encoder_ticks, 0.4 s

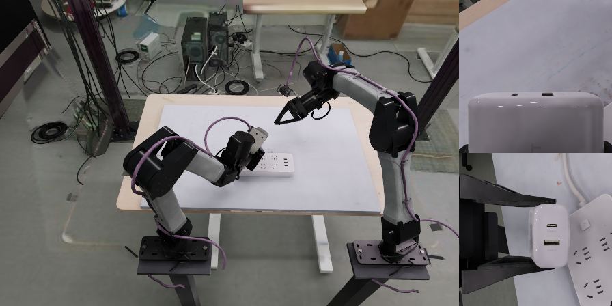R joints 23 126 114 -69 -58 -26, 360 -1 215, -25 81 -53, 70 -22 -68, 64. L joints -43 85 28 32 -17 9, 321 82 140, 83 -37 -41, -50 -82 -27, 50. Camera -373 148 914, 65 1 -76, 2 -100 0
2312,3479,3346,1265,1393,1753,64,1561,3019,2361,2415,1857,2156,50

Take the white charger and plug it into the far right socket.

2312,3482,3346,1263,1390,1751,64,1554,3003,2368,2449,1856,2154,7
